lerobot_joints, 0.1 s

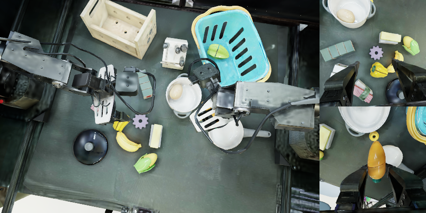R joints -1 -2 22 1 69 53, -4 -140 140, 0 -1 -100, 60 -80 1, 32. L joints 1 -9 42 -5 26 -10, -9 100 118, -4 -52 -85, -97 -19 15, 68. Camera -107 -10 699, 19 4 -98, 17 -98 0
{"right_j1.pos": -1.1, "right_j2.pos": -2.1, "right_j3.pos": 22.4, "right_j4.pos": 0.8, "right_j5.pos": 69.4, "right_j6.pos": 53.0, "right_grip.pos": 47, "left_j1.pos": 0.6, "left_j2.pos": -9.2, "left_j3.pos": 42.0, "left_j4.pos": -4.7, "left_j5.pos": 25.8, "left_j6.pos": -9.9, "left_grip.pos": 100}

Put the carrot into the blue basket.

{"right_j1.pos": -7.9, "right_j2.pos": -4.7, "right_j3.pos": 21.5, "right_j4.pos": 1.1, "right_j5.pos": 72.5, "right_j6.pos": 48.5, "right_grip.pos": 42, "left_j1.pos": -0.6, "left_j2.pos": -4.4, "left_j3.pos": 36.0, "left_j4.pos": -3.4, "left_j5.pos": 32.9, "left_j6.pos": -11.6, "left_grip.pos": 100}
